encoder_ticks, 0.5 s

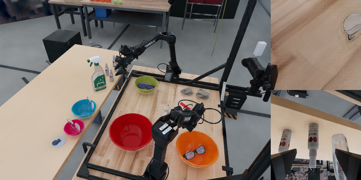R joints -67 103 69 -11 1 1, 446 -272 138, 65 26 -71, -38 93 0, 80. L joints -26 92 55 -32 -46 -62, -34 111 129, 53 -53 -66, -71 -70 -1, 79. Camera -33 887 981, 21 -74 -64, -96 -27 0
1285,3225,2830,1925,2057,2054,80,1755,3094,2675,1681,1530,1347,79

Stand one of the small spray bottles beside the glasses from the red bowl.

1278,3254,2842,1940,2053,2054,74,1755,3094,2675,1681,1530,1347,80
